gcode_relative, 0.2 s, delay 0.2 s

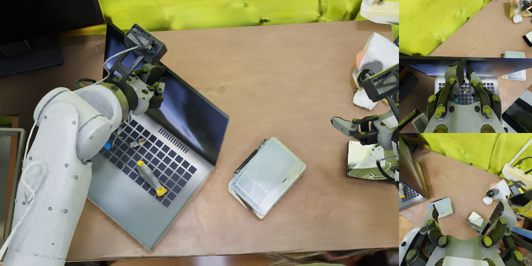R 459 -347 258, 78 22 -58, 26 -96 -1, 121. L 603 -6 221, 48 -60 -64, -78 -62 0, 0. Camera 189 12 1085, 32 -7 -94, -22 -97 0

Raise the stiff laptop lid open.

T1 G91 G1 X-7.9 Y18.7 Z-10.8 A-0.9 B2.1 C1.0 S79.5
T2 G91 G1 X-12.3 Y19.4 Z0.4 A0.1 B0.5 C0.0 S31.0
